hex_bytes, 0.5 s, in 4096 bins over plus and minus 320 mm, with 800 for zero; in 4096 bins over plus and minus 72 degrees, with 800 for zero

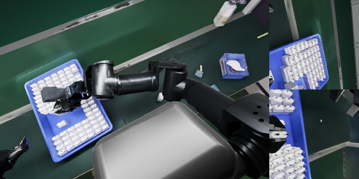R -338 657 123, -75 60 -28, -36 -1 93, 14. L -477 621 -2, -14 61 78, 98 -1 19, 107. Camera 841, 0 95 31, 100 0 0

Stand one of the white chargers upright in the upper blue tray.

7FD8027FF800800800FFF800800800800800800000
